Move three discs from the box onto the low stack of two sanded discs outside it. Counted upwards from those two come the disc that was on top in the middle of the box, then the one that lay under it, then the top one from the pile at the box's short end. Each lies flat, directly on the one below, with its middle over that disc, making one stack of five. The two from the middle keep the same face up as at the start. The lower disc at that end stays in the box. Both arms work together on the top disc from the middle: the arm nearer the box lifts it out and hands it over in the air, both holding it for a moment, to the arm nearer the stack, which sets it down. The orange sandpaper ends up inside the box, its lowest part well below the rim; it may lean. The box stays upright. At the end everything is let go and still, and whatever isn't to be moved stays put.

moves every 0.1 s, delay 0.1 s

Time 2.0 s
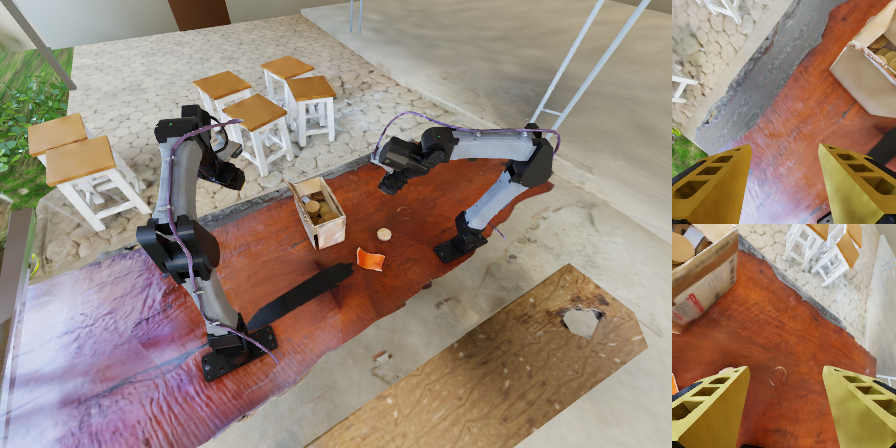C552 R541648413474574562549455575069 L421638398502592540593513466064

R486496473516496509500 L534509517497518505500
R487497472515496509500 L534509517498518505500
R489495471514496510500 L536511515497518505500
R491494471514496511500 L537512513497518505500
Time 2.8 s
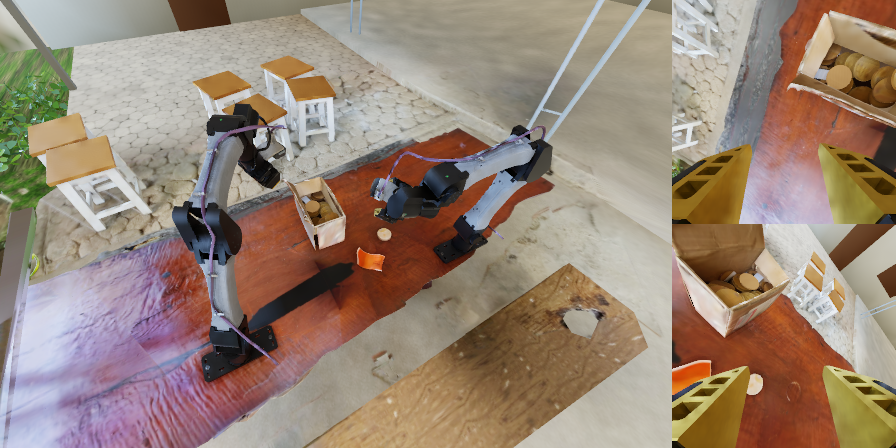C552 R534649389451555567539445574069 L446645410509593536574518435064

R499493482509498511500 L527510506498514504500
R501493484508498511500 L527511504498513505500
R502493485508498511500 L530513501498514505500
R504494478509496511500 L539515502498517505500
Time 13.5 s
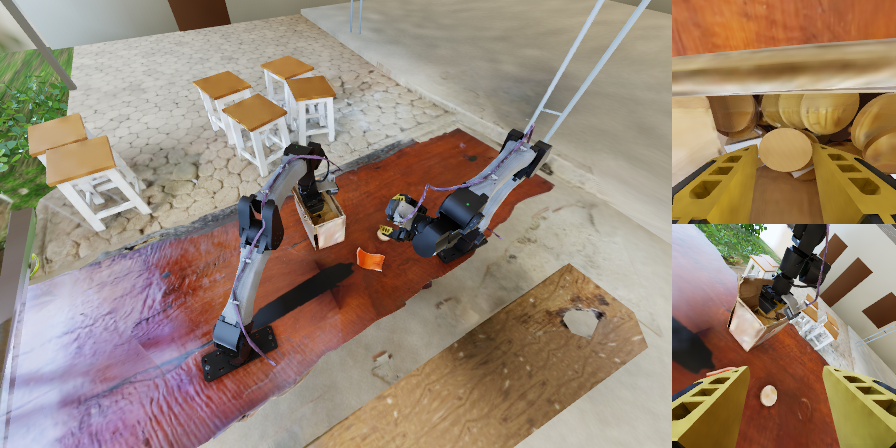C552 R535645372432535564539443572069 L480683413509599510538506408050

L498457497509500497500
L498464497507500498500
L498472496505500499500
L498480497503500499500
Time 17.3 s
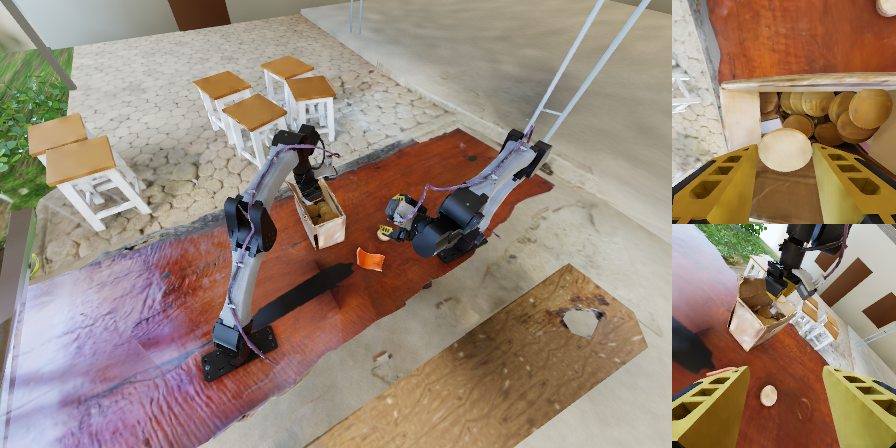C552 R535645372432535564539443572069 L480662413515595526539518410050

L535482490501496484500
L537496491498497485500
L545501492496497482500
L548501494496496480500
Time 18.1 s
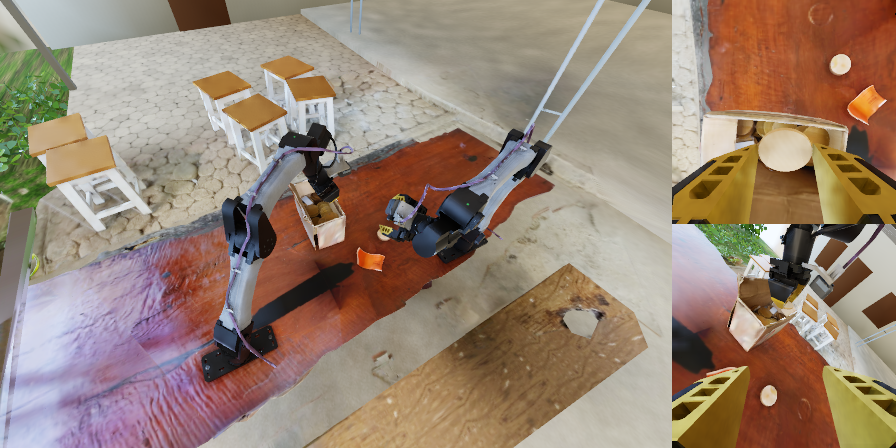C552 R535645372432535564539443572069 L497658406533591524549505413050

R506504497500502501500 L549493487493496479500
R512508495500504502500 L549494484491497478500
R514509495500505503500 L545493485492497480500
R514513502503507505500 L547492482491498480500
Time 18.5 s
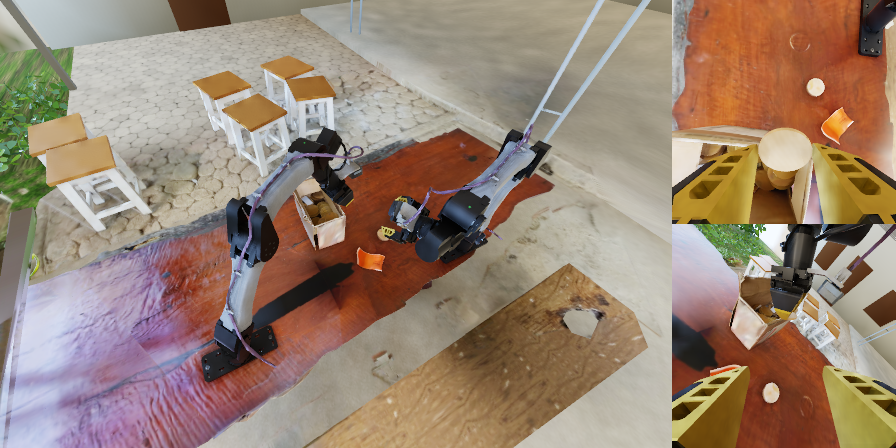C552 R537647371432535564540444573069 L509659401546587519553491416050

R514513510504508508500 L548491479490498479500
R513512512505507509500 L544490481490498481500
R504509517504505507500 L542489480490499481500
R495503518502504505500 L538488482490499482500
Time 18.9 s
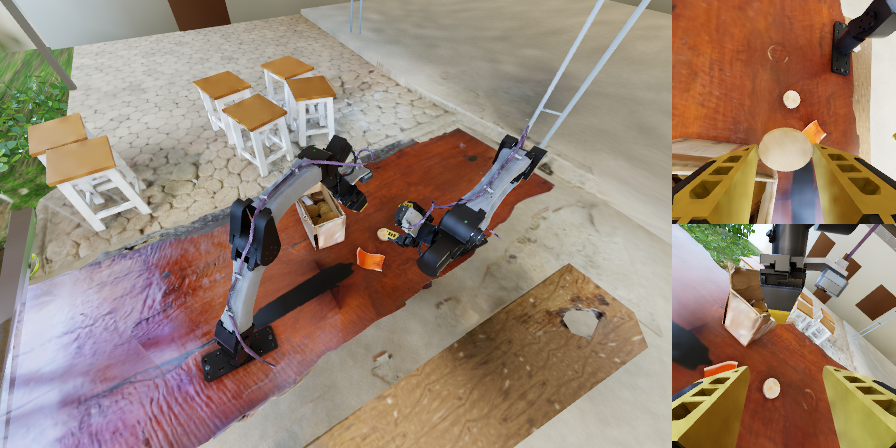C552 R542652373434529570548446568069 L521659394557581512553474419050

R489497518500503506500 L534491482490499484500
R488493512499502506500 L527490487494500487500
R490493504500501504500 L524489488495501488500
R492496500 L522488489495501489500
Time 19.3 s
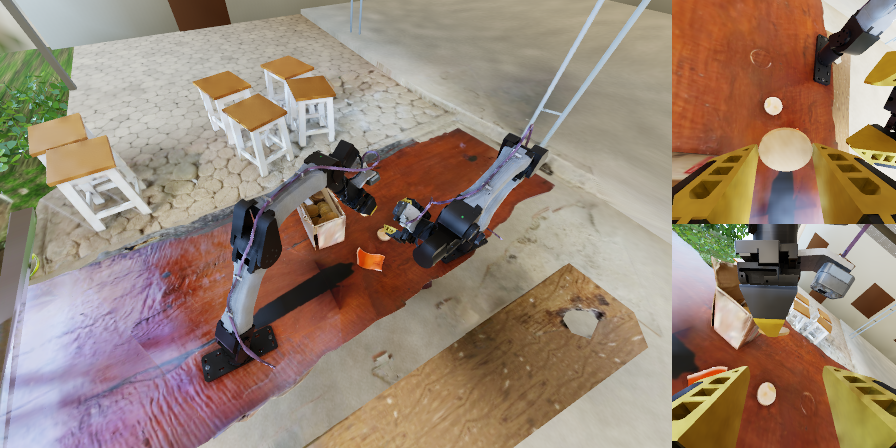C552 R541652377435528571551448568069 L527660390563577507553464423050

R494497500 L521488489495501489500
R495498501 L518490491497502491500
R495500499500501501500 L514491493498502492500
R494502497500500501500 L512491496499502493500
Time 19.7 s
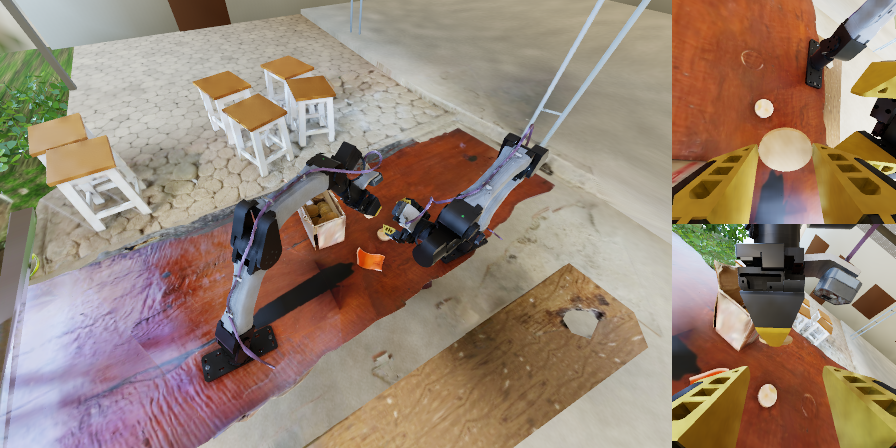C552 R540652377434528570551448568069 L530660387566575504552459425050

R494502497 L510491497500502494500
R494502497 L508493498500502495500
R495502499 L506495499501502497500
R496502499 L504497500501502498500
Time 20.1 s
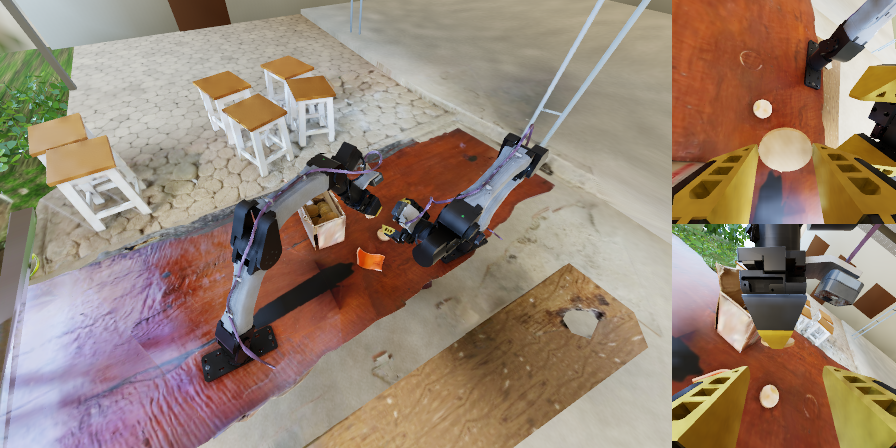C552 R540652377434527570551449569069 L530660387567574504552458425050

R496502499 L505497500
R496503499 L505497500
R496502500 L505497500
R496503500 L505497500
R496502500 L505497500
R496502499 L505497500
R496503499 L504497500
R496503500 L504497500
R496502500 L504497500
R496503500 L504497500
R496502499 L504497500
R496503499 L504497500
R496502500 L504497500
R496502500 L504498501
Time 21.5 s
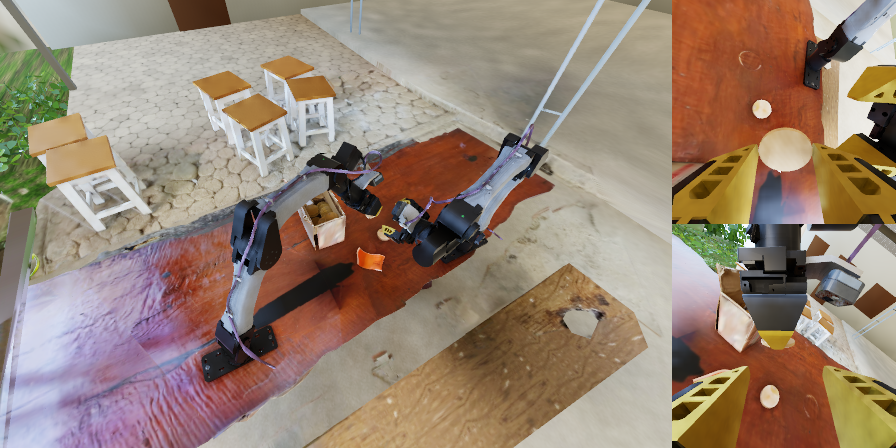C552 R540652377434527570552449569069 L530659387567574504551457425050

R496502500 L503499501
R496503500 L502500501
R496503500 L502502501
R496503499 L502502501
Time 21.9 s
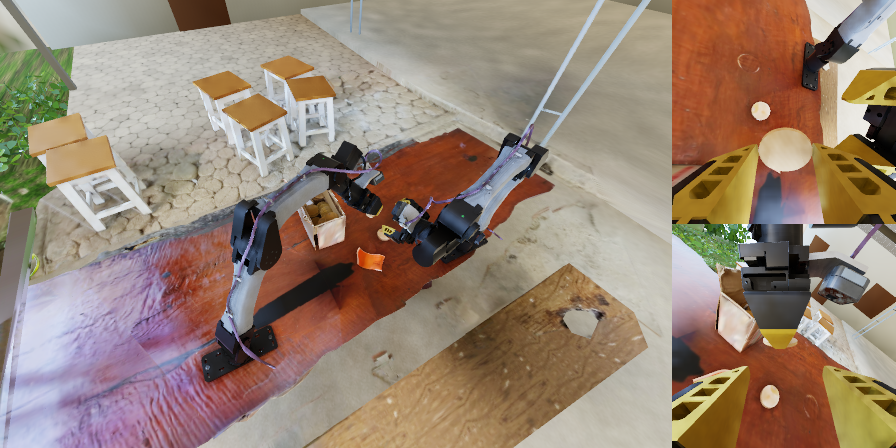C552 R539652376434527570551449569069 L531658387568573504550457424050

R497503499 L501502501
R497503500 L501502501
R497503500 L501502501
R497503500 L501502501
R497503500 L501502501
R497503500 L501503501
R497503500 L501503500
R497502500 L501503500
R497500500 L501503501
R498499500 L501503500
R498499500 L501503500
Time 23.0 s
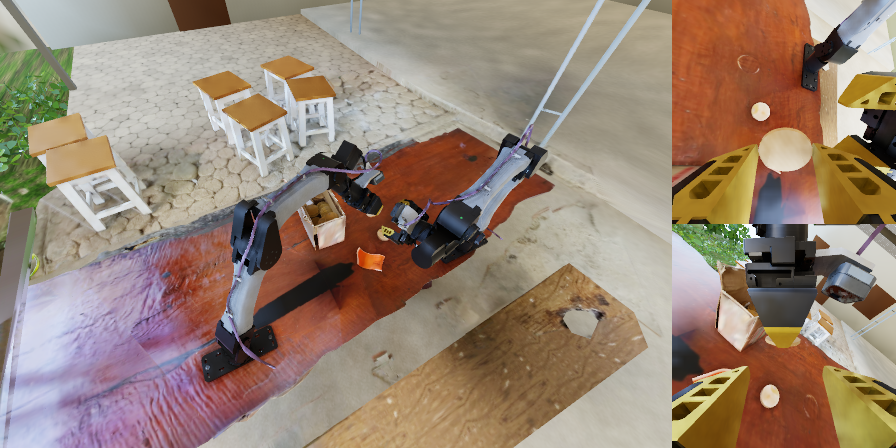C552 R539653376434527570551448568069 L531658387568573504550457424050

R492504505499500499500 L501502500
R486508510498499499500 L500500500
R479509515
R474504514496497501500
R471503508496496501500 L500503499
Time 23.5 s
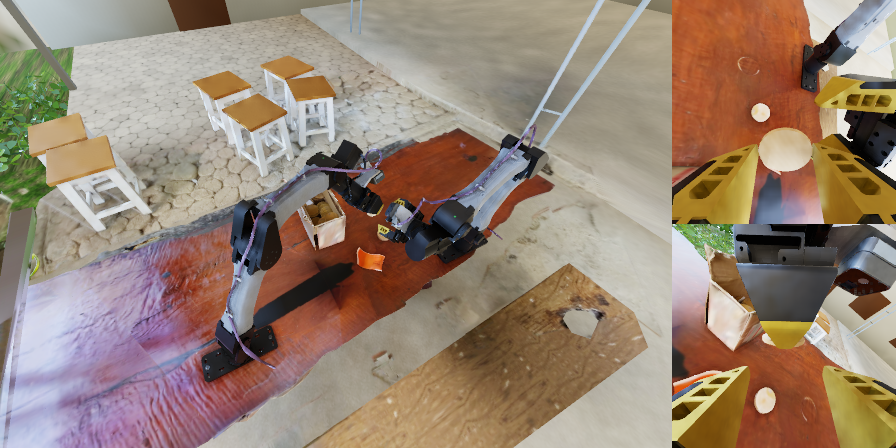C552 R537656381437528572551445566069 L531657387569573504549458424050

R472504504497495501500 L499503499
R477504499497494501500 L499503499
R480504500497495501500 L499503499
R481504501497495501500 L499503499
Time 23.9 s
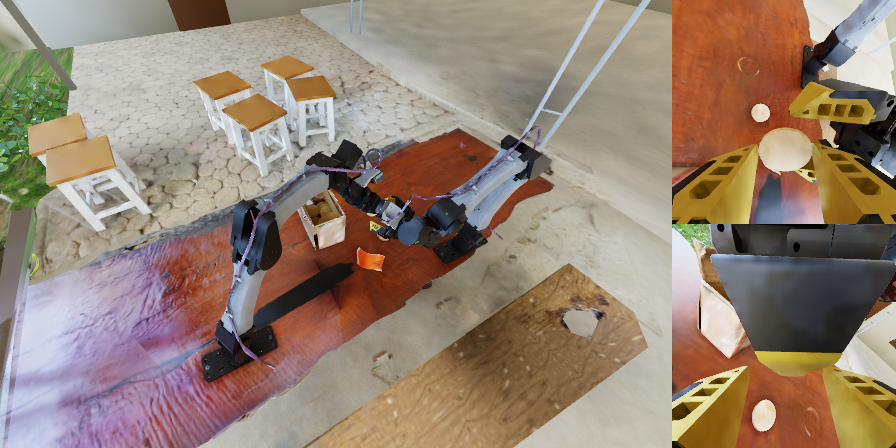C552 R531658385436528572550444566069 L531657387569573504549458424050

R483504502497496501500 L499504499
R485503500497496501500 L500503499
R488502497496496501500 L499503499
R490501496496496501500 L499503499
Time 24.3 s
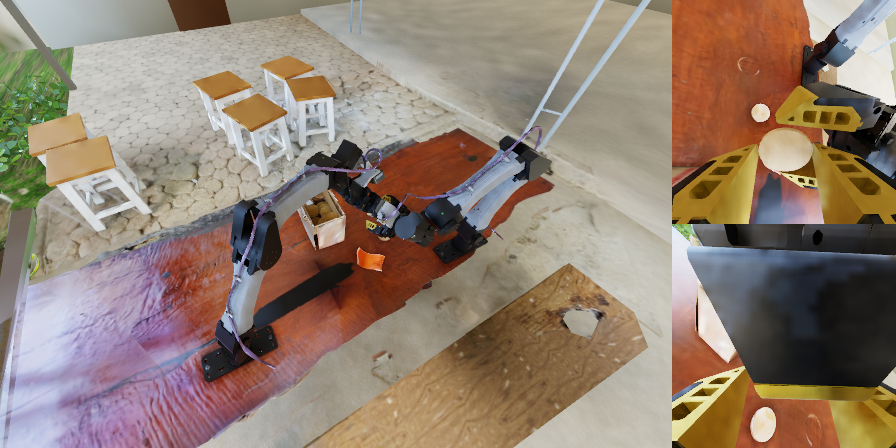C552 R529659387436528571549444566069 L531657387569573504549458424050

R493499497496497502500 L499504499
R494495498497498504500 L499504499
R495493499497499505500 L499504499
R496491499496499505500 L499504499
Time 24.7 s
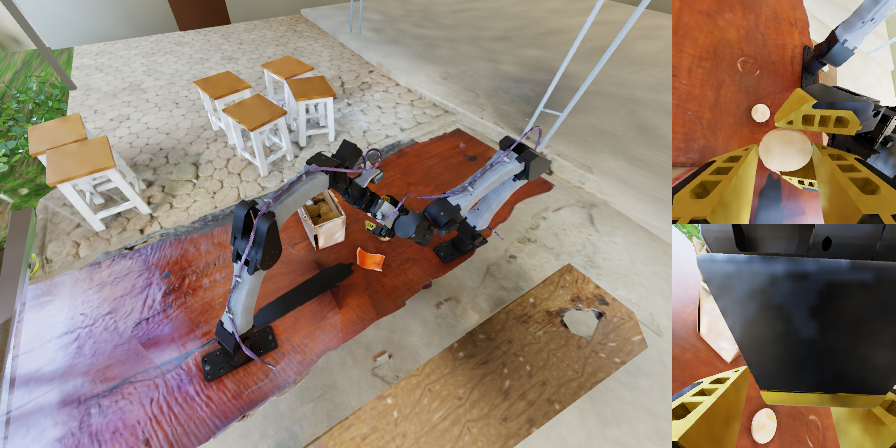C552 R528658386435528571549444567069 L531657387569573504549458424050

R496492499497500505500 L499504499
R496493499497500504500 L499504499
R496493500497500504500 L499504499
R496492500497500504500 L499504499
R496492499497499504500 L499503499
R496492499497499504500 L499503499
R496493500497500504500 L499504499
R496492500497500504500 L499503499
R496492499497500504500 L499503499
R496493499497499504500 L499503499
R496493500497500504500 L499503499
R496492500497500504500 L499503499
R496493499497499504500 L499503499
R496492499497500504500 L500503499
R496493499497500504500 L500503500
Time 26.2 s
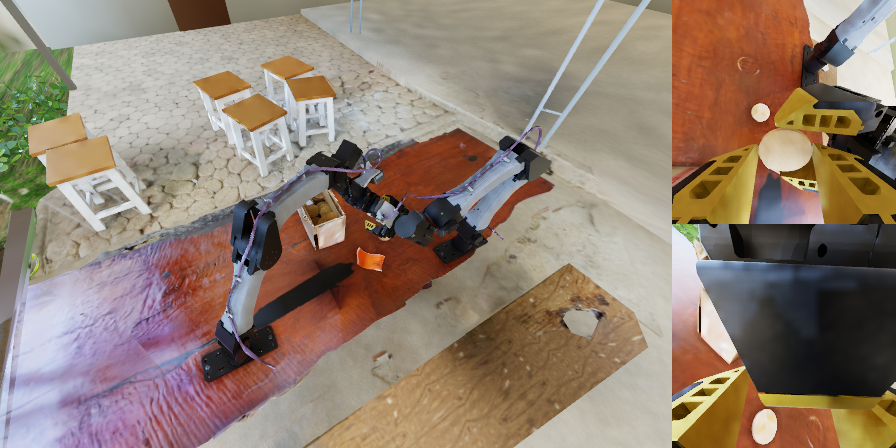C552 R528658386435528571549444567069 L531657387569573504549458424050

R496493500497500504500 L500502500
R496493500497500504500 L500502500
R496492499497499504500 L500502500
R496492499497499504500 L500502500
R496492499497500504500 L500502500
R496493499497500504500 L500502500
R496492500497500504500 L500502500
R496492500497500504500 L500502500
R496492499497500504500 L500502500
R496493499497500504500 L500502500
R496491499498500504500 L500501500
R495489499498500503500 L500500500
R494487499498501504500
R494485499498501504500
R494485499498501504500
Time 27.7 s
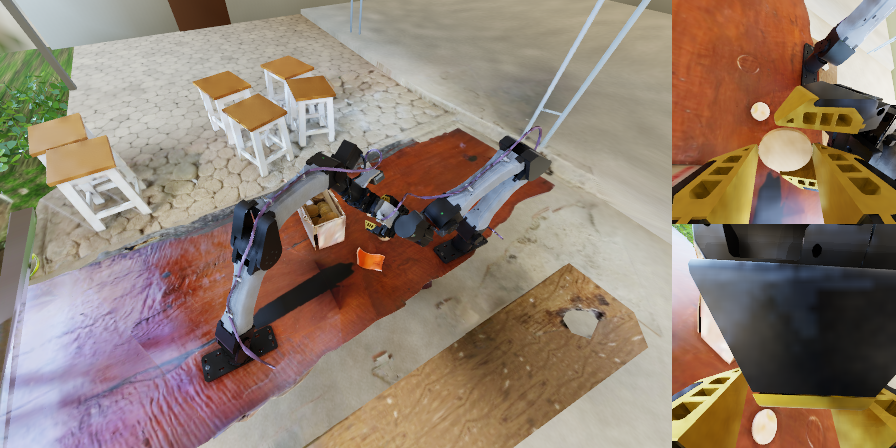C552 R528658386435528571549444567069 L531657387568573504550457424050

R494487499498500504500
R496492500498500503500
R498495499499500502500
R498497500
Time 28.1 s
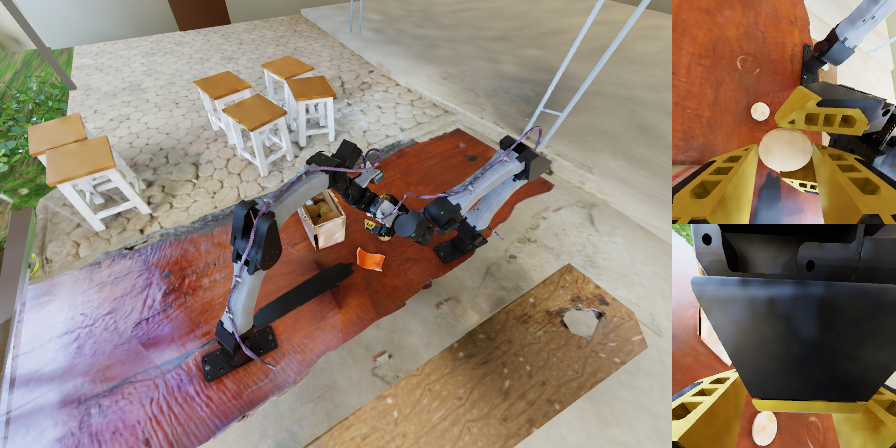C552 R528657386435527571550444567069 L531657387568573504550458424050

R498497500
R498497500
R498497499
R498497499
R498497500
R498497500
R498497500
R498497500
R498497500
R498497500
R498497500
R498497500
R498497499
R498497499
R498497499
R498497500
R498497500
R498497499
R498497499
R498497499
R498497499
R498497499
R498497499
R498497499
R498497499
R497495499
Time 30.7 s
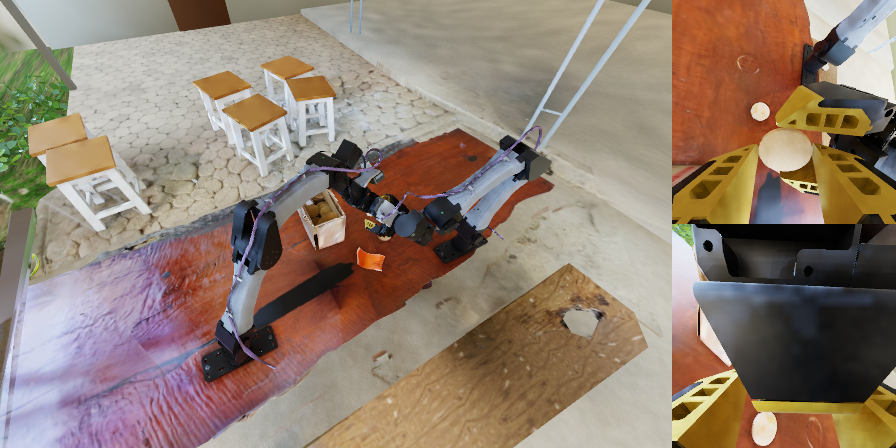C552 R528657386435527571550444567069 L531657387568573504550457424050

R497493499
R497494499
R497494499
R498495499
R499497500
R499497500
R499497500
R499497500
R499497500
R499497500
R499497500
R499497500
R499498500
R499498500
R499498500
R499498500
R499498500
R499498500
R499498499
hold
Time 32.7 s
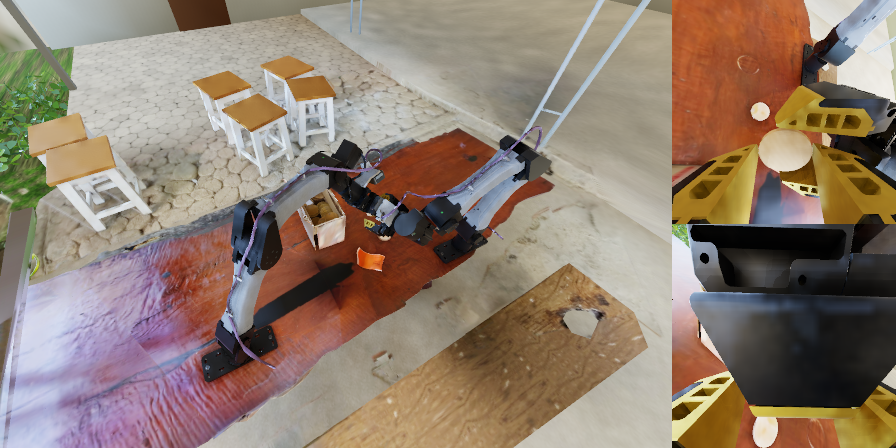C552 R527656386435527571551446567069 L531657387568573504550457424050

hold
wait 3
R500500500
R500500500500500500495
R500500500500500500495
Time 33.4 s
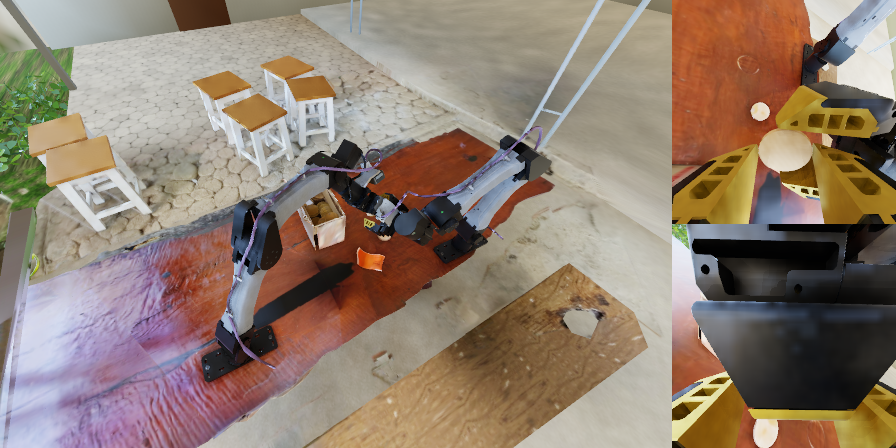C552 R527656386435526571551446567068 L531657387568573504550457424050

R500501500500500500495
R500501500500500500495
R500501500500500500495
R500501500500500500495
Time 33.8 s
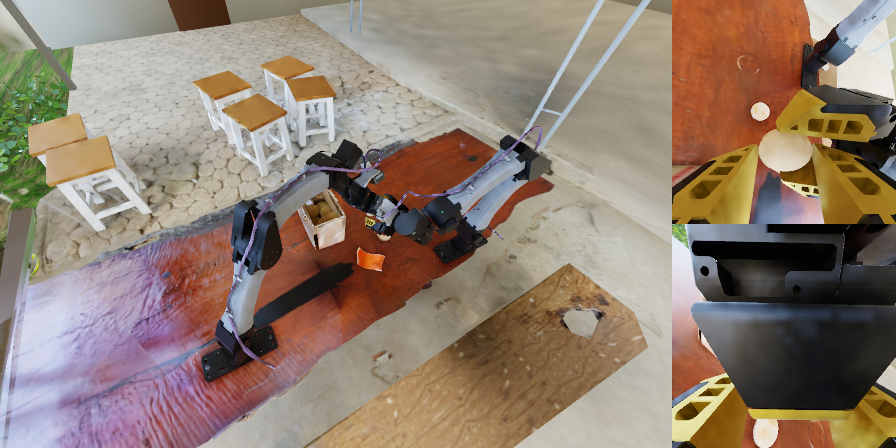C552 R527656386435526571551446567059 L531657387568573504550457424050

R500501500500500500495
R500501500500500500495
R500501500500500500495
R500501500500500500495
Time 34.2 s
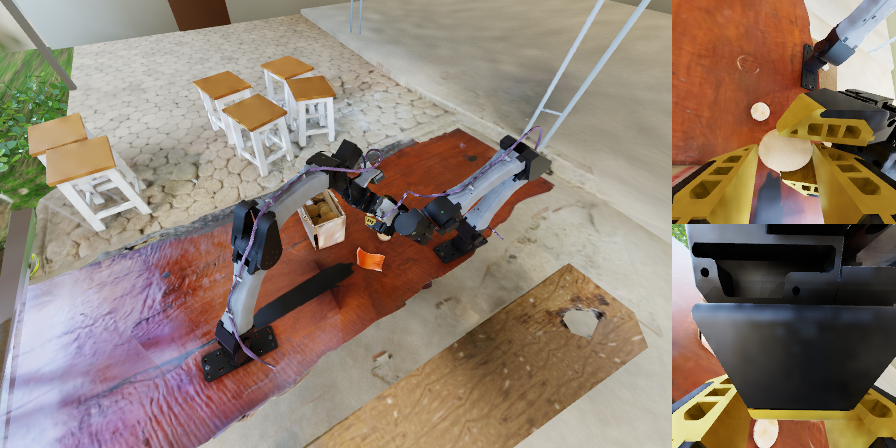C552 R527656386435526571551446567053 L531657387568573504550457424050

R500501500500500500495
R500501500500500500495
R500501500500500500495
R500501500500500500495
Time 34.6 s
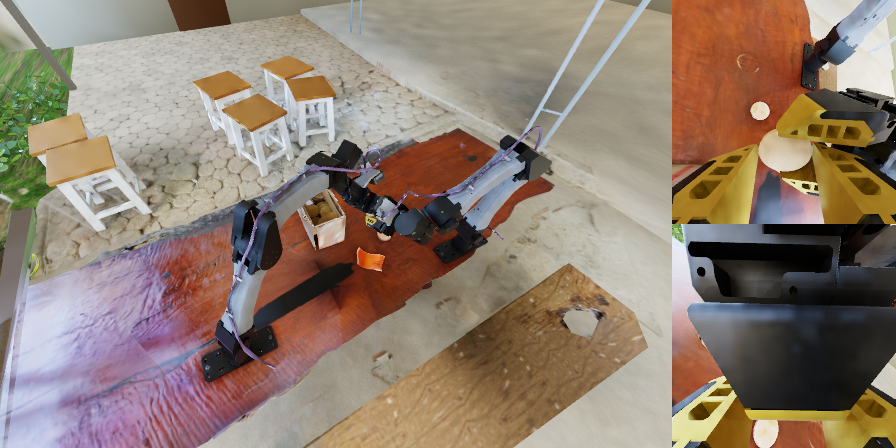C552 R527656386435526571551446567050 L531657387568573503550457424050

R500501500500500500508
hold
hold
hold
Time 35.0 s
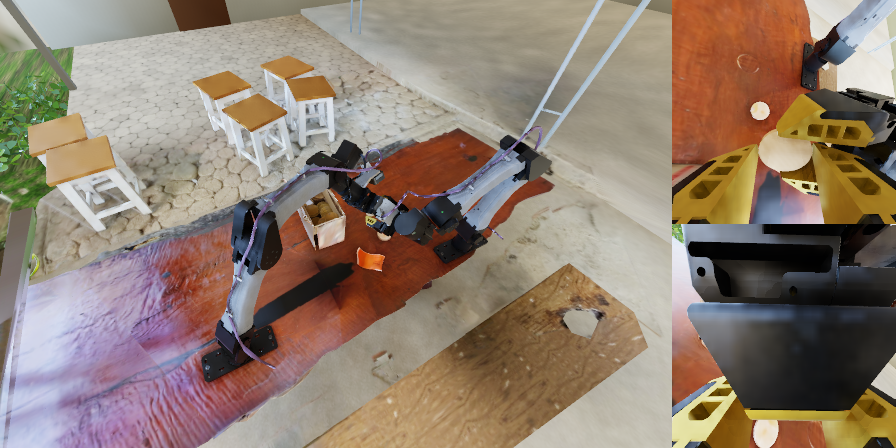C552 R527656386435526571551446567050 L531657387568573503550457424050

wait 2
L501499501500500500514
L501499501500500500510
L501500500500500500505
R501502500 L500502499
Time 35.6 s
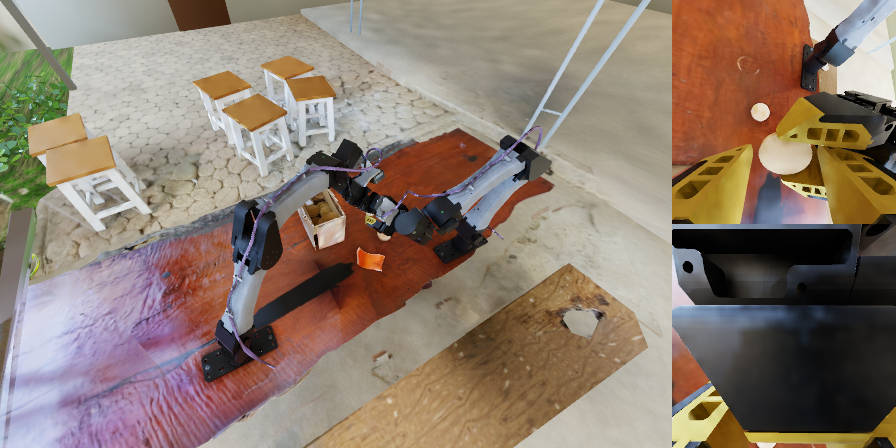C552 R527655386434526571552447567050 L531657387568573504550458424061

R501502501 L500502499
R501502501 L499502499
R501502501 L500502499
R501502500 L499502499
R501502501 L499502499
R501502500 L490491499500501500500
R501502501 L480479500501501499500
R501502501 L481480499
R501502501 L472487505501500503495
R501502500 L463494511502500507495
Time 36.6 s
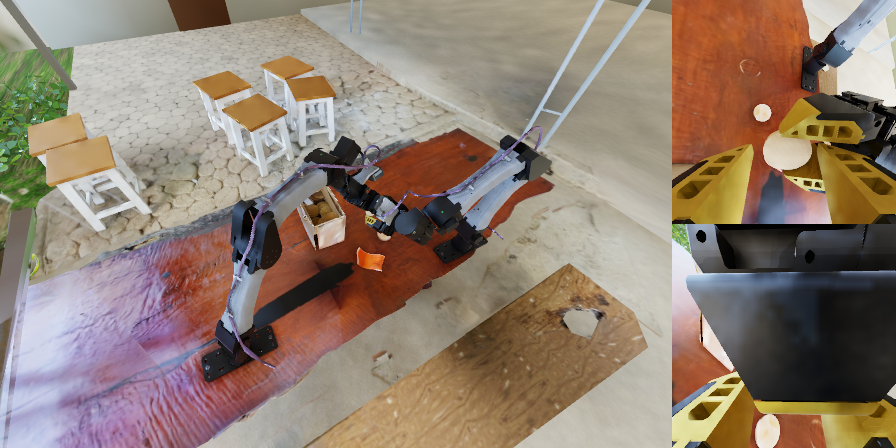C552 R527655386434526571552447567050 L529655388568573505549459423060

R501502500 L458498516503499510495
R510496494501501500500 L453506519506500515500
R519490487501501502500 L451516520507501520500
R519489488 L461519512505501518500
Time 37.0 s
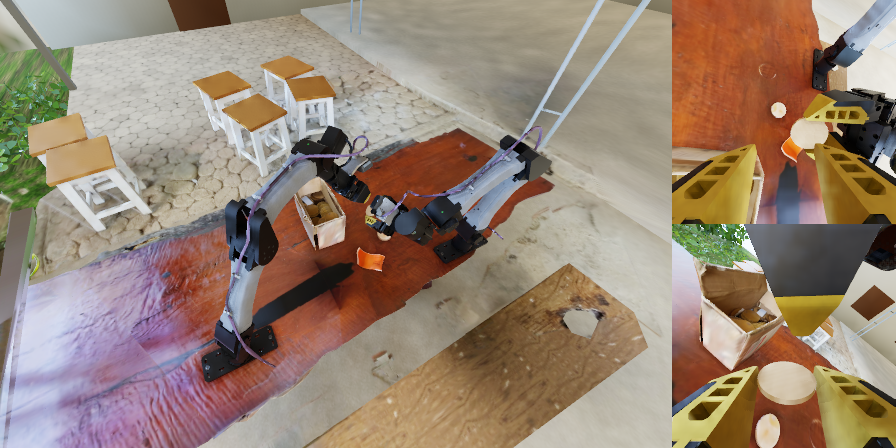C552 R527656386434526571552447567050 L520651395564576511552468421054

R524499490497503505500 L460518510505502519500
R528514495494505507500 L457515510506503521500
R528519497495504506500 L459512510505502519500
R529525499492504508500 L453512512505503521500
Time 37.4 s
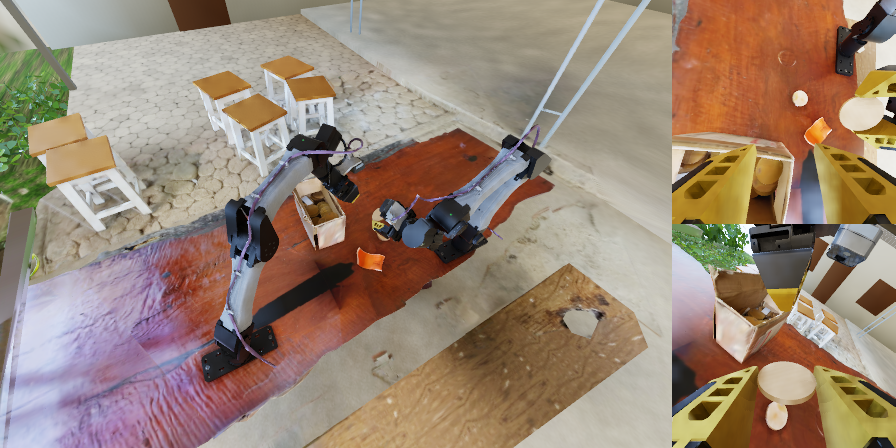C552 R532656381433527569554455571050 L511654400553583517553483417054

R530530504491505510500 L448513510505503523500
R525524504493505508500 L455512507503503520500
R525522505491505510500 L451511505502504522500
R525522505489505513500 L449509505502505524500
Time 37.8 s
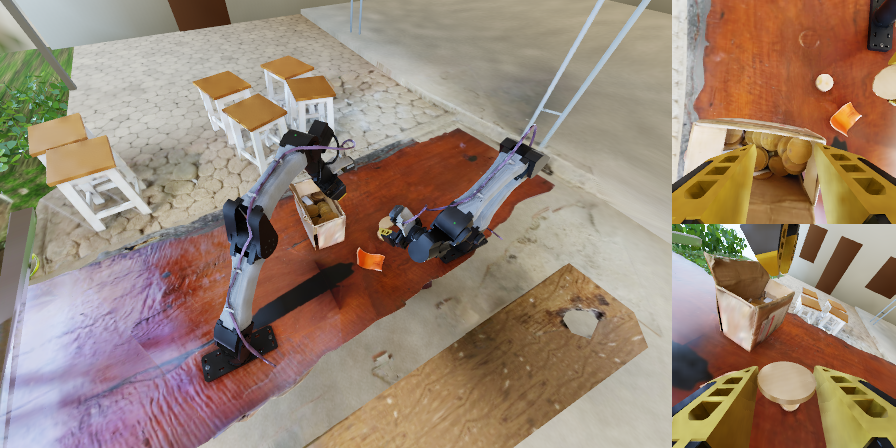C552 R538664380432529567560469574050 L500655405539589523552499415054

R524521506493504510500 L455509503501504521500
R526521508492504510500 L451517501498504523500
R526519508490505513500 L449523501496505524500
R523516508493504510500 L457521500495504521500
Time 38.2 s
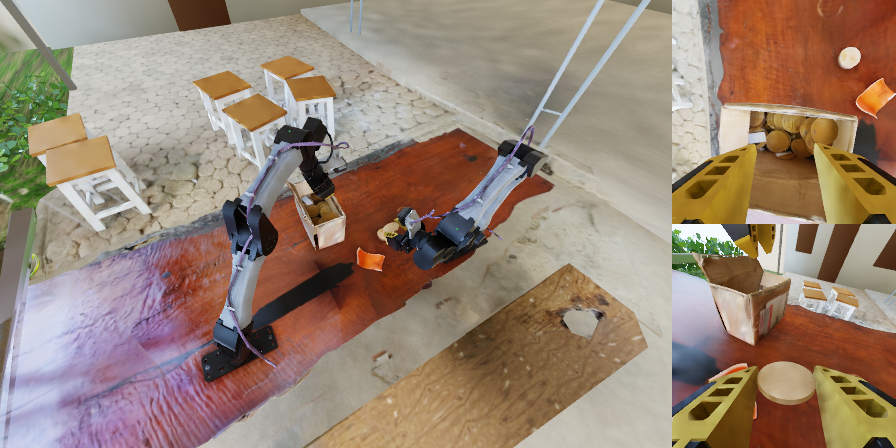C552 R543671380431531565565488575050 L490655408526593527547512413054

R524516510493504510500 L466532500492502517500
R524515511493504510500 L476540498489501513500
R524515511494503509500 L482542497487500511500
R523519512500503504500 L484542495487500510500
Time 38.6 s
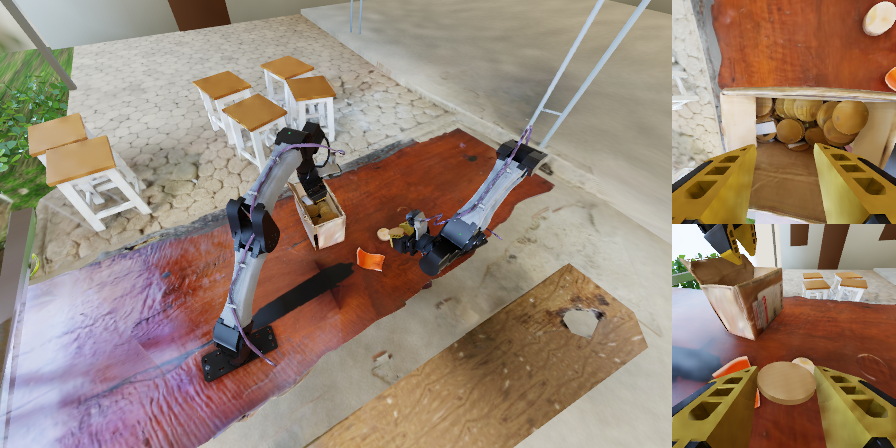C552 R549678381429532563568507573050 L484664411514596522542514411054

R520521513505503499500 L484535494488499508500
R519523513510502495500 L484524492491499507500
R517517513511501494500 L484516491492499506500
R515512511513500493500 L484514491493499506500
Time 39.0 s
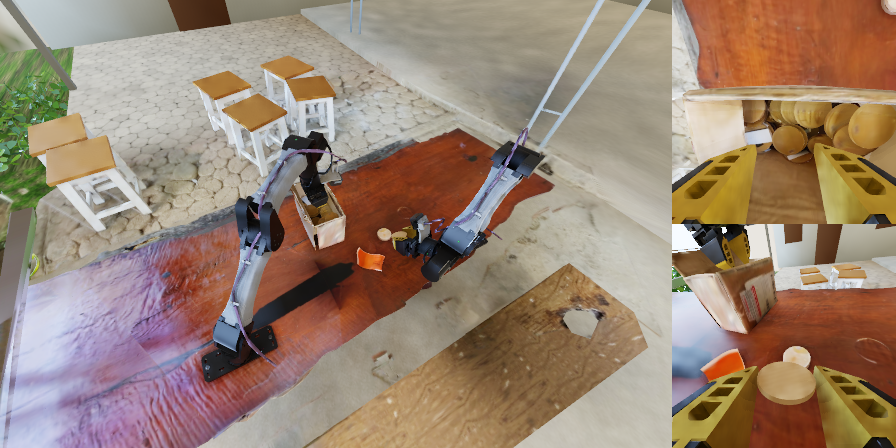C552 R552684382431532565571510570050 L484671412512598518542511410054

R513509511514499492500 L485514491492499506500
R512506510514499492500 L488511490493498504500
R510501510512499494500 L491509490494498503500
R509499509511499495500 L493504489495498502500
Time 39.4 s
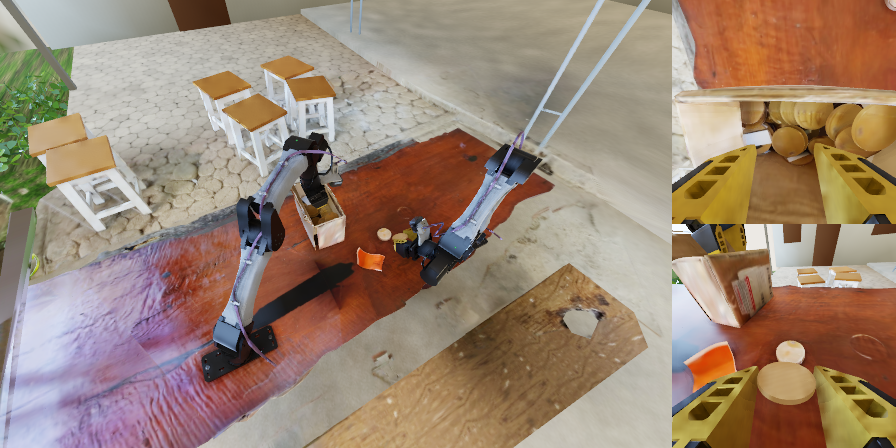C552 R554688383433533566571505570050 L484673412511598517541511410054

R509498508511498495500 L493502489495498501500
R507498506509499495500 L493500491496498501500
R505498504507499495500 L493499491496498501500
R504498503506499496500 L493499491496498501500
R504498503506499496500 L493499491496498501500
R504498503506499496500 L492499491496498501500
R504498503506499496500 L493499491496498501500
R504498503506499496500 L494499491497498501500
R504498503506499496500 L494499492497498501500
R504498503506499496500 L494498492497498501500
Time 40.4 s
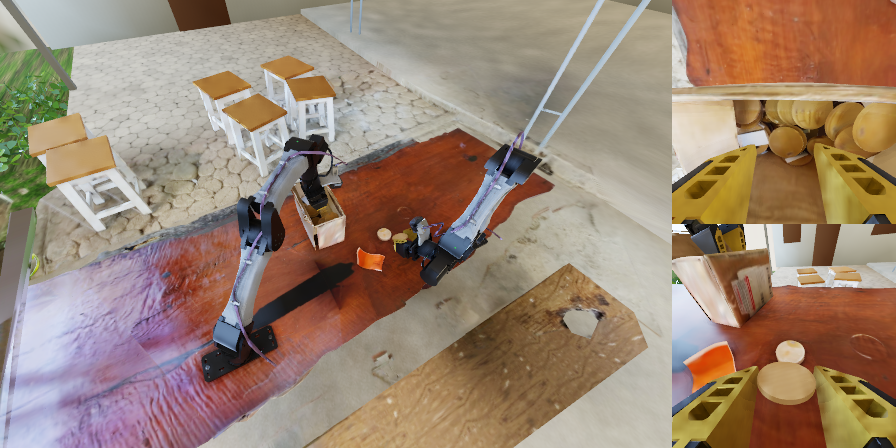C552 R554688383433533566571505570050 L483675411510598514541509409054

R504498503506499496500 L495494494
R503498503505499496500 L495494493
R503498502504499497500 L495494494
R501499501503499498500 L494494494
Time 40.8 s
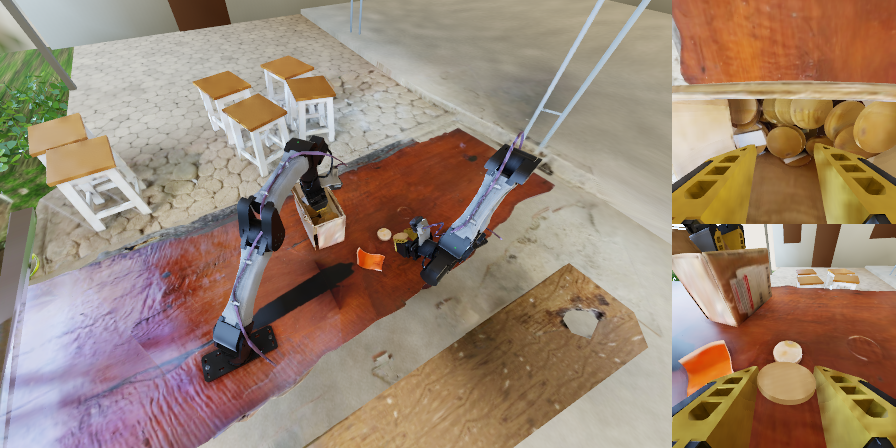C552 R554688383433533567571502570050 L483675411510599514541508409054

L494494494
L495494494
L495494493
L495494493
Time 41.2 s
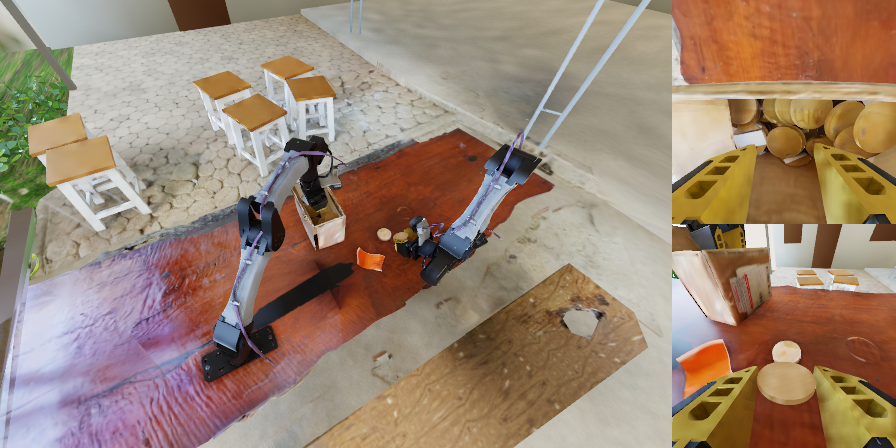C552 R554688383433533567571500570050 L483675411510599514541508409054

L494494494
L494494494
L495494494
L495494494
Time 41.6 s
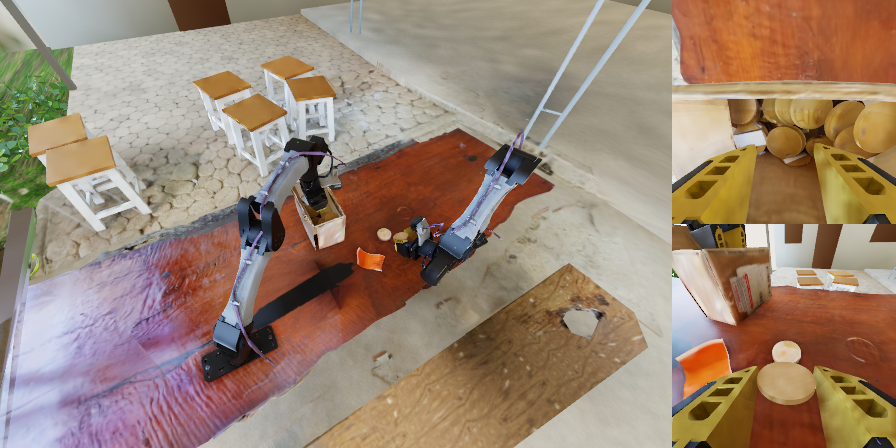C552 R554688383433532567571500571050 L483675411510599514541508409054

L495494494
L494494494
L495494494
L495494494
L495494494
L495494494
L495494494
R494502506499500500500 L492508496496498501500
R487505512497500500500 L489523498493498503500
R478510521497499500500 L488527497492498503500
R469513523497498500500 L487530497491497503500
R469510510496495501500 L488525497492497503500
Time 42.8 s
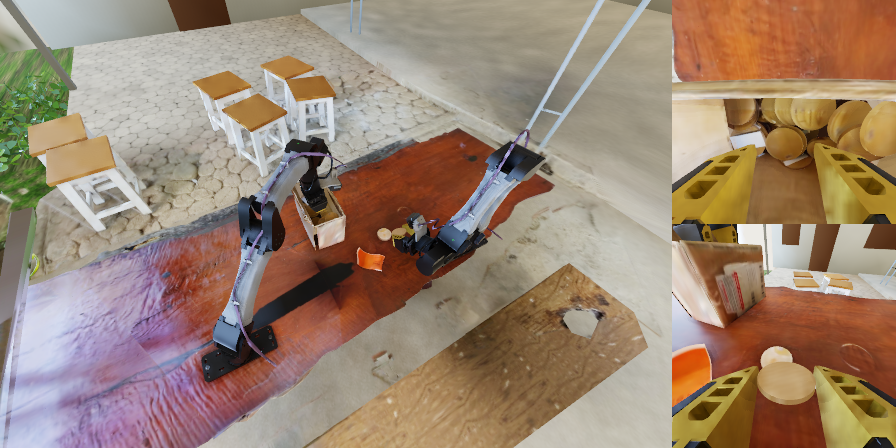C552 R554689390437532570573494568050 L482678411509599512542507409054

R465504503494493504500 L491522496493498503500
R464502503494493506500 L493521495494499502500
R470504502494493506500 L493520495494499502500
R476505498494493507500 L493521495493499503500
